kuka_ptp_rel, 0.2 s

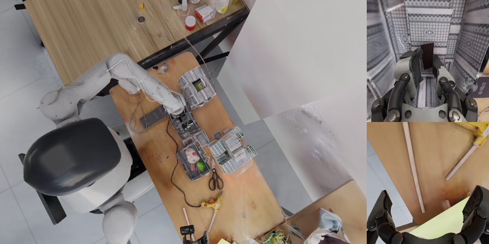R joints -175 -35 160 -102 -101 -57 -19, 160 -566 123, 21 18 -96, 95 -29 15, 121. L joints 5 -72 24 -75 24 -24 -43, 409 39 29, 1 -20 -98, -100 2 -2, 15. Camera 335 -121 1347, 6 9 -99, 87 -50 0

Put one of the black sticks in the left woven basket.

L: PTP_REL {A1 0.01, A2 0.01, A3 -0.01, A4 0.00, A5 0.03, A6 -0.04, A7 0.07}
L: GRIP(0.0)
